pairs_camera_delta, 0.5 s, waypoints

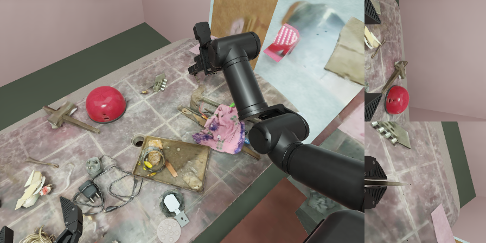R 51 -213 965, -26 0 97, 93 -27 25, 12. L -316 187 498, -50 -53 69, 86 -43 28, 108. Camera 752, 0 -56 -83

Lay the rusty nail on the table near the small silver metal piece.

R: position x=-18 y=+10 z=+28 rotation rx=+0.5 ry=+1.2 rz=+2.3 grip=-12
